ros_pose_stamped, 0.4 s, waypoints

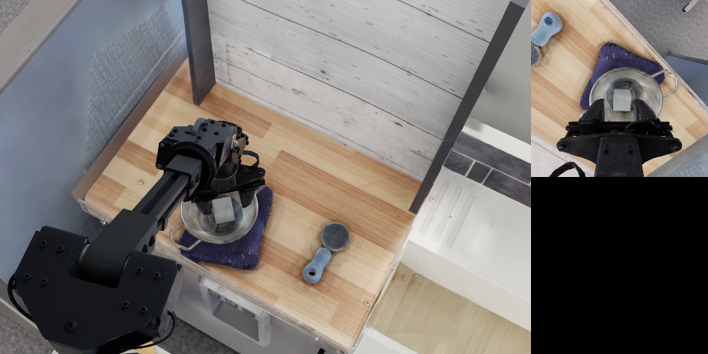R 260 59 59, 0 0 -100, -68 74 0, 36. Camera -7 -147 819, 38 21 -90, 49 -87 0
pose: {position: {x: 0.2602, y: 0.0592, z: 0.0586}, orientation: {x: -0.362, y: 0.932, z: 0.000, w: 0.000}}
gripper: {position: 0.0361}

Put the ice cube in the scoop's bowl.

pose: {position: {x: 0.2579, y: 0.0624, z: 0.0321}, orientation: {x: -0.365, y: 0.931, z: 0.002, w: -0.004}}
gripper: {position: 0.0363}
